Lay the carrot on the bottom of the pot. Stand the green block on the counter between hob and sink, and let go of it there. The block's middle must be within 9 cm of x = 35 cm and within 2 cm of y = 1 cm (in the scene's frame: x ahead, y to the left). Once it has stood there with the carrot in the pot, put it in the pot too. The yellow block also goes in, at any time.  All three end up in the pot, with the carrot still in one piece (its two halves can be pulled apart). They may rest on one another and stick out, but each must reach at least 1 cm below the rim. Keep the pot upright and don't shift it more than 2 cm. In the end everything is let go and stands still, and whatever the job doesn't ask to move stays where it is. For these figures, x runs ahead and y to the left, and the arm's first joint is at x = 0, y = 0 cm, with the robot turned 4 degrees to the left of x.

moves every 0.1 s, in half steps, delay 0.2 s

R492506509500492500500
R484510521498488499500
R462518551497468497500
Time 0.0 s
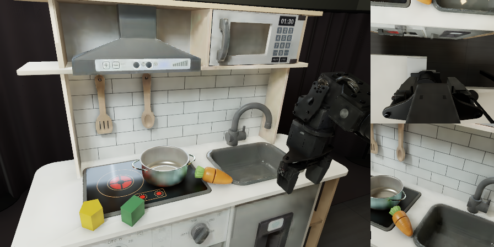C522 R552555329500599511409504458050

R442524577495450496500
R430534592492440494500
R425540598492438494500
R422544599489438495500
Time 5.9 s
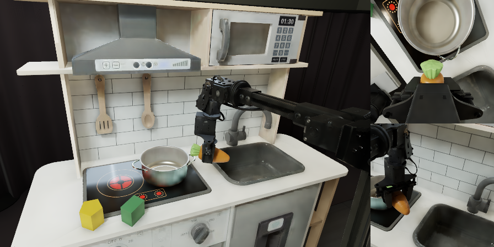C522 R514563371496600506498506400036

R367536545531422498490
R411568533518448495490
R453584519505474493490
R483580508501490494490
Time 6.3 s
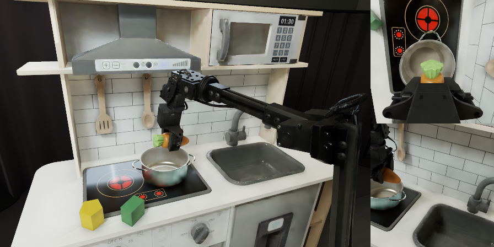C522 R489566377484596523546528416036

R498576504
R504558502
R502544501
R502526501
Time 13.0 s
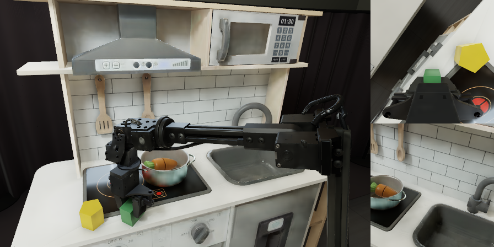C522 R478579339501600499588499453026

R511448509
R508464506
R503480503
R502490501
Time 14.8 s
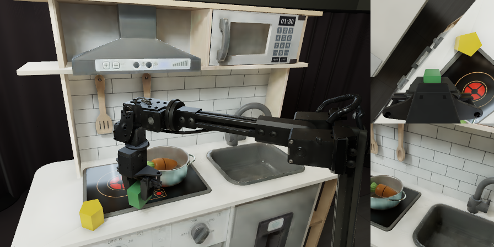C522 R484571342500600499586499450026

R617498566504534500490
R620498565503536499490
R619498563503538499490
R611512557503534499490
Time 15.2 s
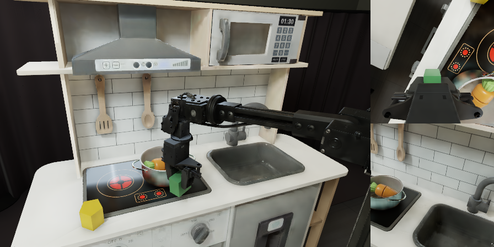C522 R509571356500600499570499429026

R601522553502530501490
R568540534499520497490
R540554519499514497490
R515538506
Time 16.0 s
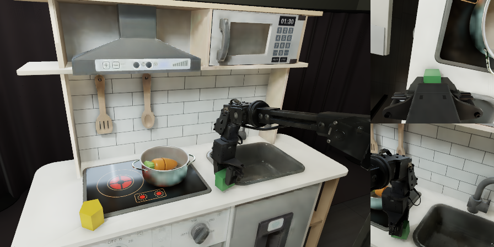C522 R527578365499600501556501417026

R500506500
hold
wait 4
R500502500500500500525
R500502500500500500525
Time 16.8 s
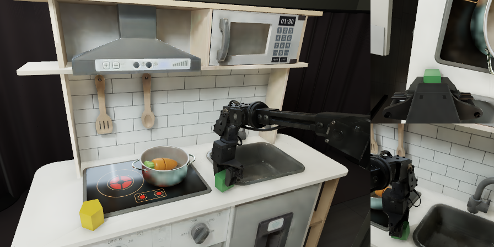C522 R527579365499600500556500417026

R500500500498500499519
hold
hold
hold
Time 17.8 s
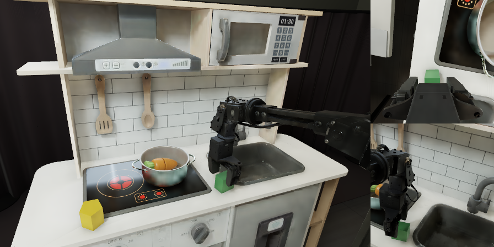C522 R522573363500600498552499414048

R366458437502506501500
R365490435500504500500
R363512434498504499500
R366524433499506497500
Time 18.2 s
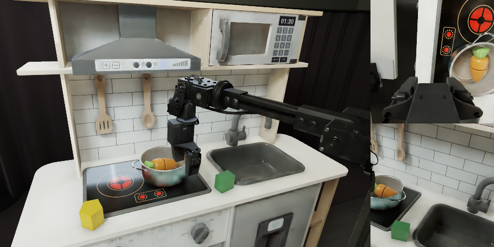C522 R496563352498600501545501411048

R366530431499506497500
R379530437497506497500
R390530441497506497500
R428526460
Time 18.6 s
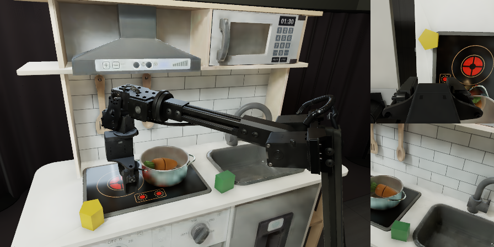C522 R471567341498600500538501408048

R463522475500500496500
R487508490
R495500496
hold
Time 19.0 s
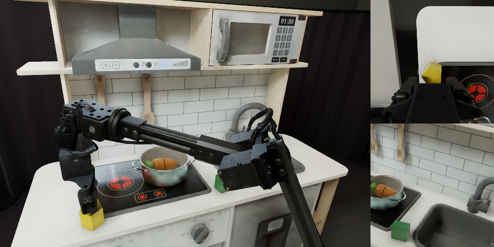C522 R461571335500600500537500407048

hold
R501506498499502502500
R501514498
R501522498
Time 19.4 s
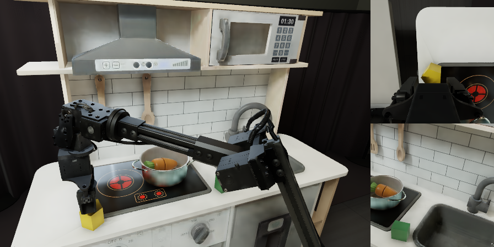C522 R460572336500600500537500407048

R501530498
R501524498
R501516498
R501506498
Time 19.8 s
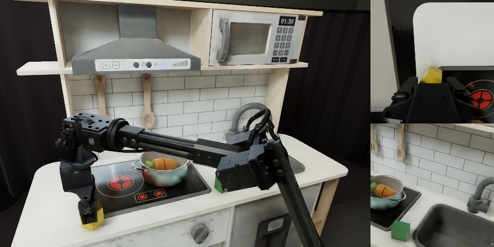C522 R461578336501600499537499407048

hold
R498494499
R498494499
R498494499
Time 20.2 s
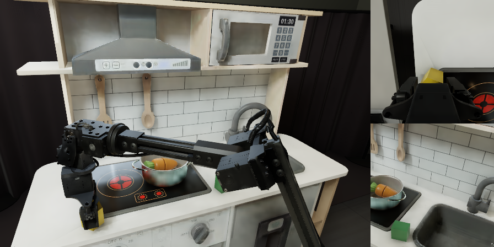C522 R461579335501600499537499407048

R501494498
hold
hold
hold
hold
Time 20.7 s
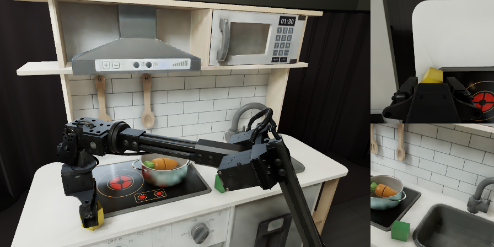C522 R461578336500600500537500407048

R500502500502500501460
R500500500502500501460
R501500498500500500461
R499502497500500500461
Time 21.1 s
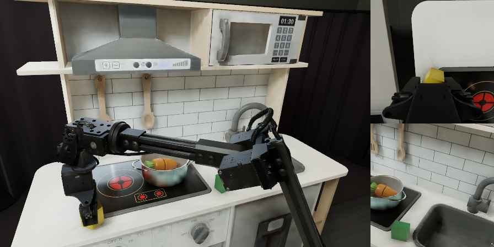C522 R461578336499600500536500407039

R500500500500500500461
R504482506
R507462509
R510452513
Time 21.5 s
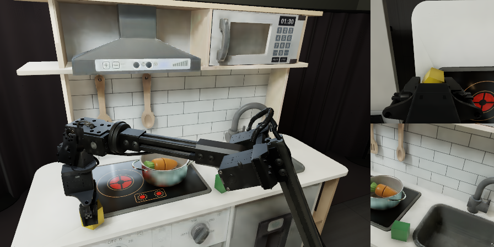C522 R461578335500600500536500407039

R506450511
R504470511
R503490508
R502496505
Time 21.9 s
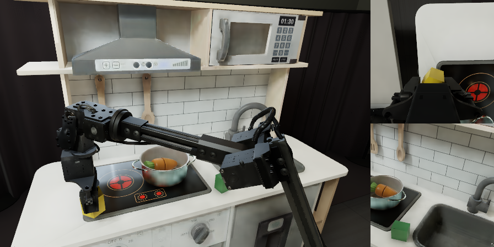C522 R462570336500600500535500406039

R502496505
R503498503
R503496503
R501498503
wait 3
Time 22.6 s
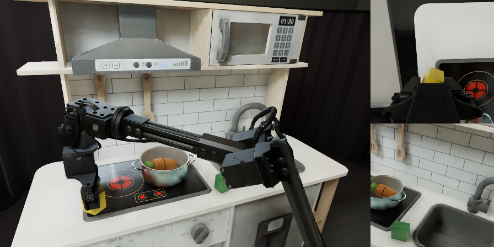C522 R462570336500600500535500406039

R509490510501506498490
R518480519503514497490
R546464550506532496490
R572452575506548492490
R590448598508560491490
R600452607510564491490
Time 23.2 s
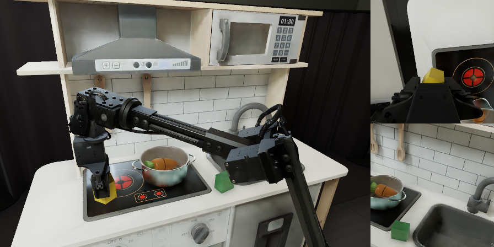C522 R471564344505600500519499402039

R600484607512564492490
R598512606515562491490
R578540582512548492490
R559560560507536494490
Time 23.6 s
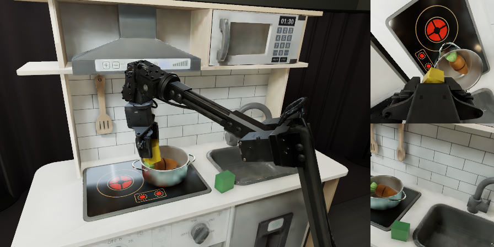C522 R493560368513599506472509404039

R533562530504520495490
R513562510503508497490
R502552501
R500542500499502497490
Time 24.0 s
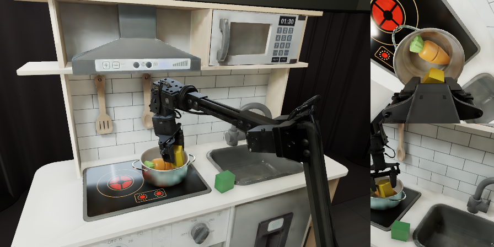C522 R499571374516599506461512409039

R500524500
R498512499
R498508499
R498508499
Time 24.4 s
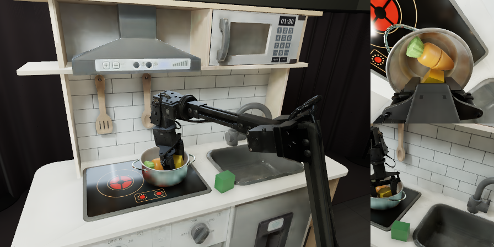C522 R499575373516599506461512409039

R498508499
R498508499
R498504499
hold
hold
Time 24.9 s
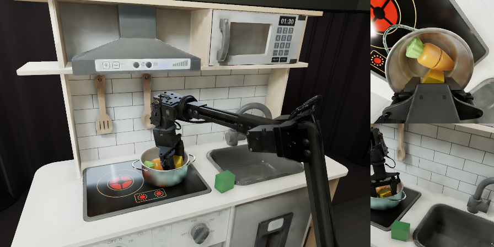C522 R499575373516599506460512409039

hold
R500502500500500500514
R502502501500500500505
hold
hold
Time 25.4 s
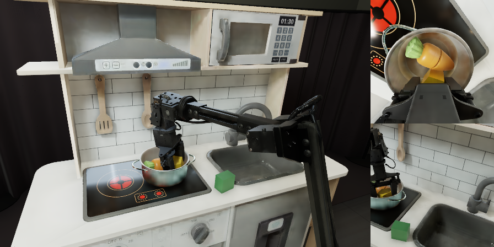C522 R499575373516598506460512409045

hold
hold
R501458498
R505416498501500503500
R527432494507514514500
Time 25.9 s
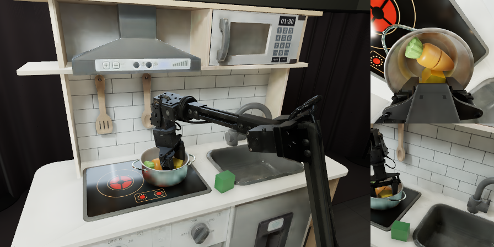C522 R500574373518598505459512409044

R548464486510526522500
R585488480513540530500
R611504476515552537500
R615510476512552538500
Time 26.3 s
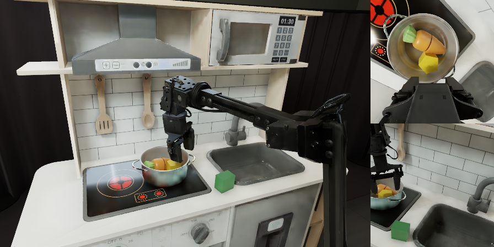C522 R508567371508599510445513418044

R605510478511548535500
R572508485506532522500
R538504493503516512500
R512502497503506508500
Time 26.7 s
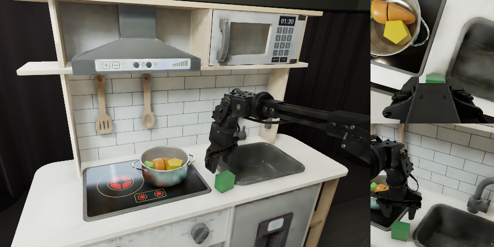C522 R529571367492598516420503440044

hold
R498494499
R498494499
R498494499
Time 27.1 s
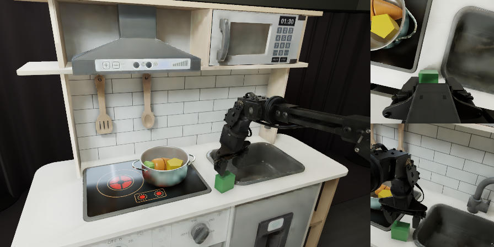C522 R531572366490598517419502442044

hold
hold
hold
hold
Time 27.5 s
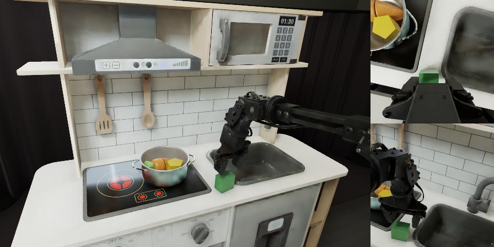C522 R530572366489598518418501442045

R493504497499500502505
R489510495499500502505
R490522493
R492530494496500498500
R492530494
R494528498
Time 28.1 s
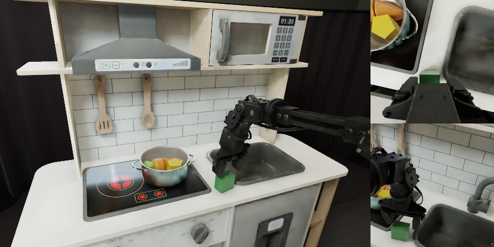C522 R530574366488598518418501442048

R496526498
R498520499497496497500
R496514498
R497510497
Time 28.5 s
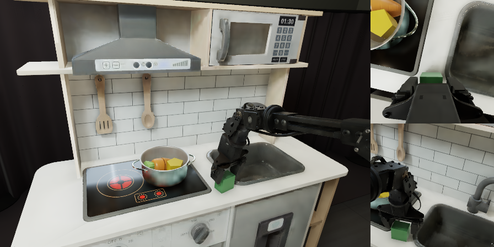C522 R529578366488598518418501442048

R498506499
R498506499
R498506499
R498506499
R498504499
hold
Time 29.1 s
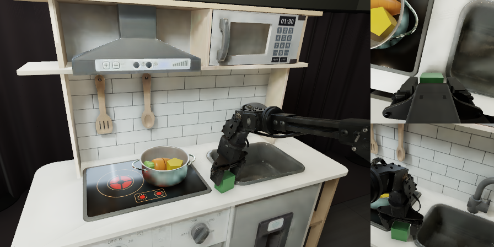C522 R529579365488598517419501442048

hold
hold
hold
R500500500500500500460
R500500500500500500460
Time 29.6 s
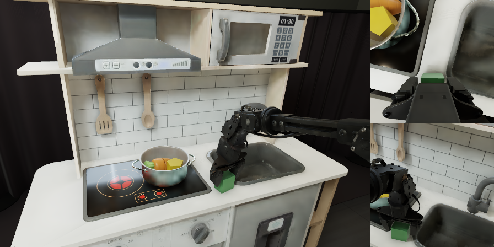C522 R529579365488598517419500441048

R500500500500500500462
R500500500500500500462
R500500500500500500462
R499480502502502501490
